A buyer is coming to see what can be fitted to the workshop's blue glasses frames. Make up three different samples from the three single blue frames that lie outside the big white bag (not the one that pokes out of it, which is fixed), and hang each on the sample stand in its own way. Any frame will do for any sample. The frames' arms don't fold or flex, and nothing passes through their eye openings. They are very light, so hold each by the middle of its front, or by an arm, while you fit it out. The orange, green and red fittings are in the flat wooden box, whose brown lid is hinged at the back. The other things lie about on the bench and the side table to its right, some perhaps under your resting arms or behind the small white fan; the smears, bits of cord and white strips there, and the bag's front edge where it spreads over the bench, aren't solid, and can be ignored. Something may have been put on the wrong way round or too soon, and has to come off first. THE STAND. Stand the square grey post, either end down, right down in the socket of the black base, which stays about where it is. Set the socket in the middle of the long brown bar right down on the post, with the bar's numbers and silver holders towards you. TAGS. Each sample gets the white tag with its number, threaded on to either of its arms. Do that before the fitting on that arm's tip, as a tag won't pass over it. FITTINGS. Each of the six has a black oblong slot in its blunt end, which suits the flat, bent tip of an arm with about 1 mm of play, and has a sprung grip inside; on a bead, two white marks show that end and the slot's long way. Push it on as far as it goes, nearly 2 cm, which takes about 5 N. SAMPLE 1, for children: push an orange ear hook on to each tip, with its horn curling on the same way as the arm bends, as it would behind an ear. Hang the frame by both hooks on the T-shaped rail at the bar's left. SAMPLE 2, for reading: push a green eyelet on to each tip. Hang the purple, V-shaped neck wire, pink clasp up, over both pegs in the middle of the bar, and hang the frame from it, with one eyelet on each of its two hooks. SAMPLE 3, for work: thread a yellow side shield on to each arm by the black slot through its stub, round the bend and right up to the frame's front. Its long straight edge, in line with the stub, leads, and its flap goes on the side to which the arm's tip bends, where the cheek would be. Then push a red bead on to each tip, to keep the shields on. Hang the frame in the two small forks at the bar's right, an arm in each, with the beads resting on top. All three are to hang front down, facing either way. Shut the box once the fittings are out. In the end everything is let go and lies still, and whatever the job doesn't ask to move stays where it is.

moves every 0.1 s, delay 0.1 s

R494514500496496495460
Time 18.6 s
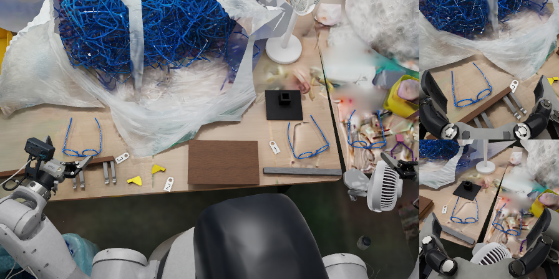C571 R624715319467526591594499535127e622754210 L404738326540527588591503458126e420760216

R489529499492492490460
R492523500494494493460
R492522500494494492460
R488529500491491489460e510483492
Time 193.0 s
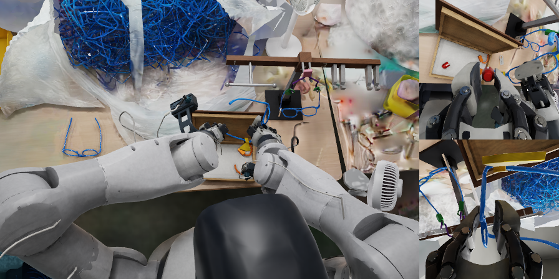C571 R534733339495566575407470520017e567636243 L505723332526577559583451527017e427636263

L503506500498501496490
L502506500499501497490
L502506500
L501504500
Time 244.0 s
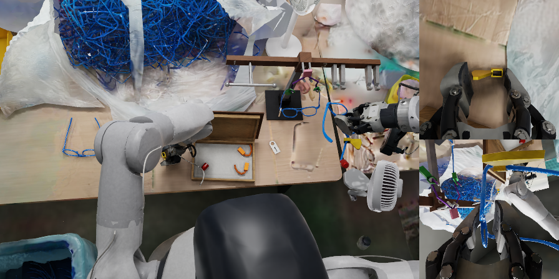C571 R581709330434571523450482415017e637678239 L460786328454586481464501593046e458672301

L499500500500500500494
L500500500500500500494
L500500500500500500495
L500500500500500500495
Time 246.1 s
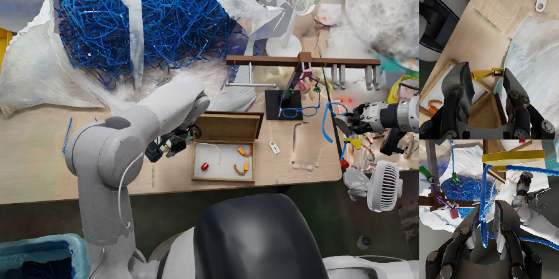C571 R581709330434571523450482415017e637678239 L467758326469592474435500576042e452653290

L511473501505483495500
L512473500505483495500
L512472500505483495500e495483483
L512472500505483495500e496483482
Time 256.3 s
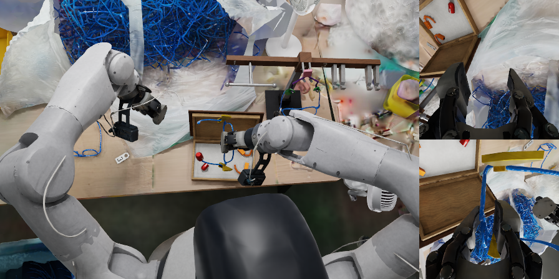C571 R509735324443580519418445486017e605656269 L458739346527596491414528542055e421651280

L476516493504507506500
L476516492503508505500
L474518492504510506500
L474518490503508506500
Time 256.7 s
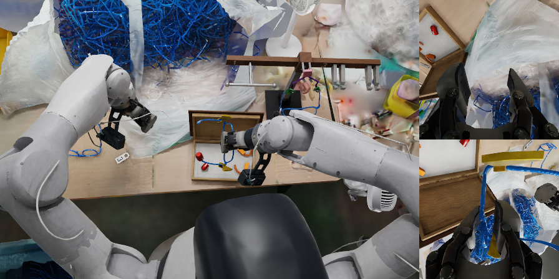C571 R509735324443580519418445486017e605656269 L450745344518598494418519554055e419650279

L476519489503508505500
L475521488503510505500
L474522486502510504500
L475521485501509504500e483508493
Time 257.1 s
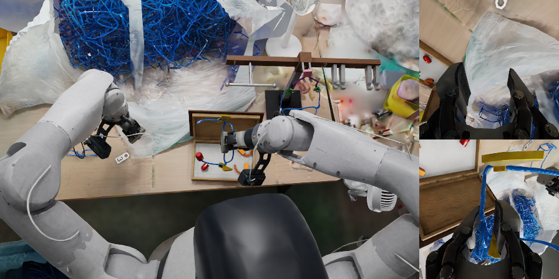C571 R509735324443580519418445486017e605656269 L438755339509600497427508568055e415651276

L475522485501509504500
L480521486501509502500
L487515489500505501500
L489512491499503501500
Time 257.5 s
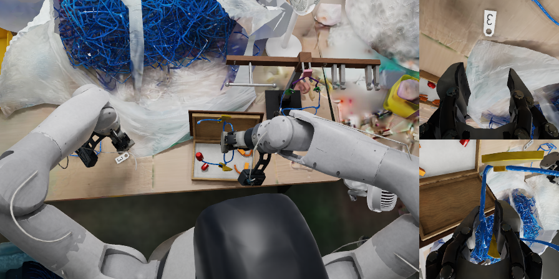C571 R509735324443580519418445486017e605656269 L430763334504600499436503577055e410654274

L488512491500504502500
L488513490500504501500
L491510492499503501500e504497501
L493508494e508495503
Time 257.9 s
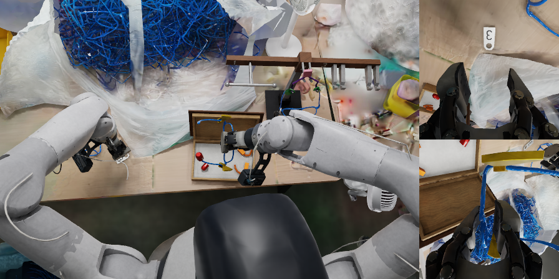C571 R509735324443580519418445486017e605656269 L426767331502600498441503581055e407655273

L492506496500501502500
L493505496500502501500
L494504497
L494504497500501501500e507495502
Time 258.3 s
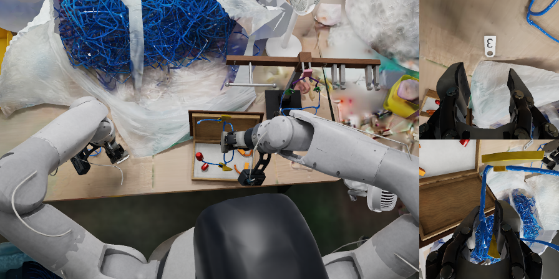C571 R509735324443580519418445486017e605656269 L424770329501600498444503583055e409654274

L495505497e510493503
L494503497500501502500
L495501499
L497499500
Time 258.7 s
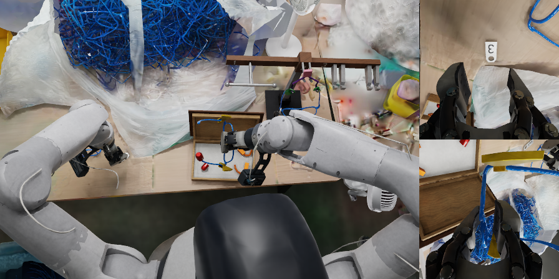C571 R509735324443580519418445486017e605656269 L423772327501600497445503584055e411654274

L498499501
L498499501
L498499502
L498498502
L498498502
L498499502
L498499502
L498498502
L498498502
L498499502
L498499502
L496511503501500501480
L495521503502500501480
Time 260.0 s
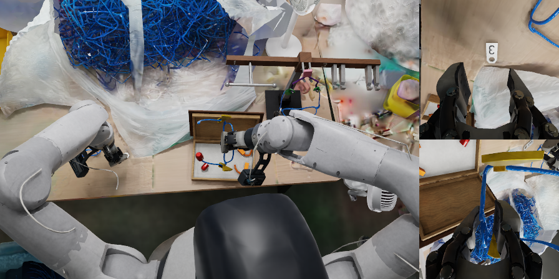C571 R509735324443580519418445486017e605656269 L423773327500600498445502584051e411654275

L495524500501500501488
L496520501e513504514
L497511501e517498512
L494508500
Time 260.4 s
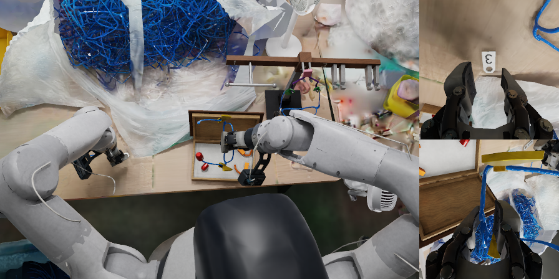C571 R509735324443580519418445486017e605656269 L423781328501600499446501584036e412657279

L495509501
L497510501e514501510
L498508502e519498511
L495506501
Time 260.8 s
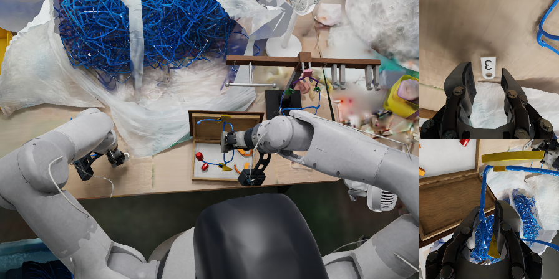C571 R509735324443580519418445486017e605656269 L423784328501600499446501584036e416657283

L495504500
L497503501
L497503501e518497508
L497503502e522497510
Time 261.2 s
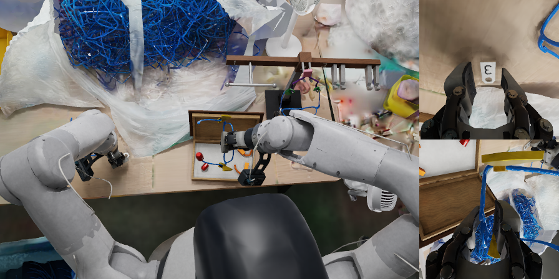C571 R509735324443580519418445486017e605656269 L422786328501600499446501584036e419657285

L494503500
L495504500
L497502501
L497500502e509499503
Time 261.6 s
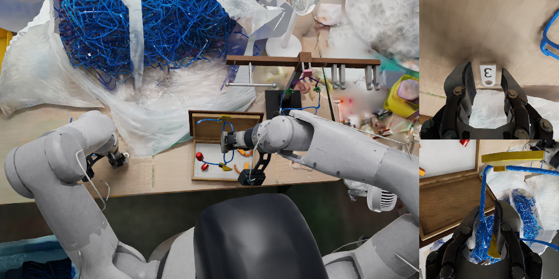C571 R509735324443580519418445486017e605656269 L422788327500600498446501584036e424657287

L497500502e509498503
L496500501
L497500501
L498499501
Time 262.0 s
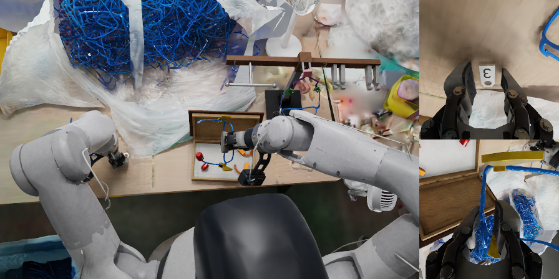C571 R509735324443580519418445486017e605656269 L422788328500600499446501584036e426657288

L498499501
L497499501
L497499501
L498499501
L498499501
L498499501
L498499501
L498499501
L498499501501500500463
L498500501501500500463
L499500501500500500478
L499499501500500500480
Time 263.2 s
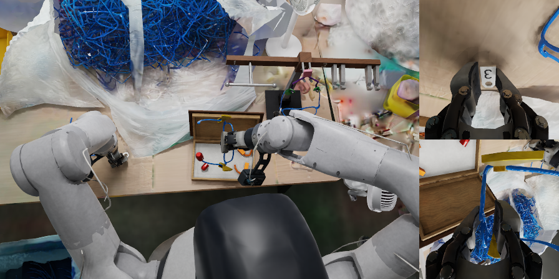C571 R509735324443580519418445486017e605656269 L421788328500600499446501584020e426657288

L499499501500500500480
L500500501500500500480
hold
hold
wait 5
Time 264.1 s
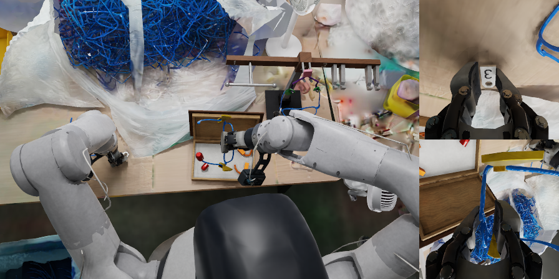C571 R509735324443580519418445486017e605656269 L421788328500600499446500584020e426657288

R493502500496500502490 L500485499
R487503500493501504490 L500470499
R484505499492501504490 L499461503
R490503499495500502490 L499474503e514482490
R489503499495500503490 L506476502503500501490e519482490
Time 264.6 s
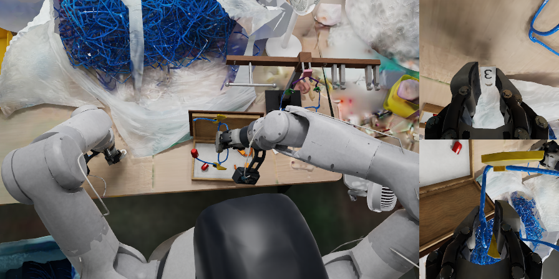C571 R504736324440579513420441492017e602658273 L422778328500600499446501584020e428650283

R485503499493501505490 L511471498503500502490
R484504498492501505490 L514465500504500501490
R490502499495500502490 L517467501505500501490
R496501499 L521469500505500501490
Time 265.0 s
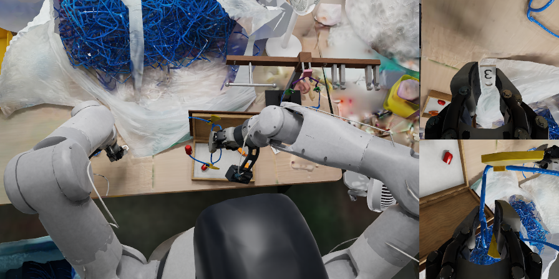C571 R500737324436577507423436498017e600660276 L425768327499600502445498584020e433643278

L524470500505500501490
L515480501504500501490e517487485
L514480501504501501490e517488484
L518475499505500502490
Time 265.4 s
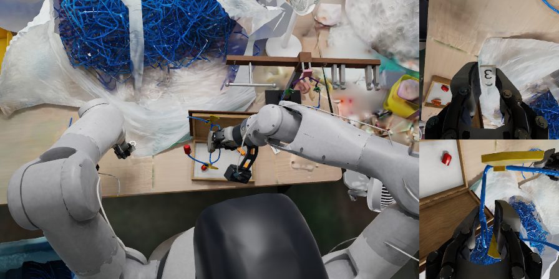C571 R499737324436577506423436499017e600660277 L434757327498600508445492583020e440636269

L523470500506500502490
L515480501504501501490
L514480501504501501490
L519475499504500501490
